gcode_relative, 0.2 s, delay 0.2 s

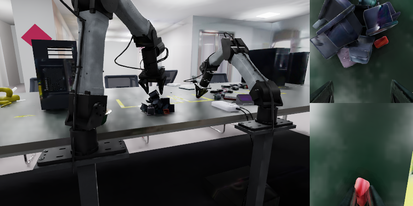R 581 -397 22, 46 10 -88, 18 -98 -2, 15. L 291 24 119, 30 -23 -92, -62 -79 -1, 63. Camera -446 277 237, 92 -32 -22, -33 -94 0

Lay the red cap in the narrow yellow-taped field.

T1 G91 G1 X0.1 Y0.7 Z-0.8 A0.0 B0.0 C0.0 S0.0
T2 G91 G1 X0.2 Y0.1 Z0.5 A0.0 B0.0 C0.0 S62.2
